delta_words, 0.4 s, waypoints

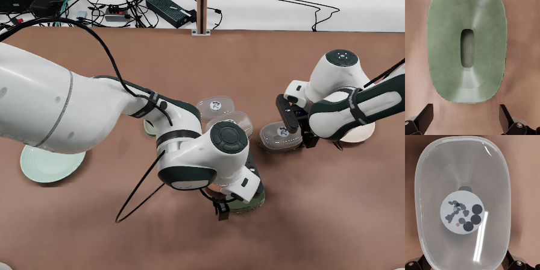R 328 800 474, 0 100 0, -22 0 98, 88. L 44 775 247, -1 100 0, 22 0 -97, 88. Camera 802, 1 86 51, 100 -1 0

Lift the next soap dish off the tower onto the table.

R right 1 up 31 away 4 open 1 L right 11 down 11 away 1 tipright 1
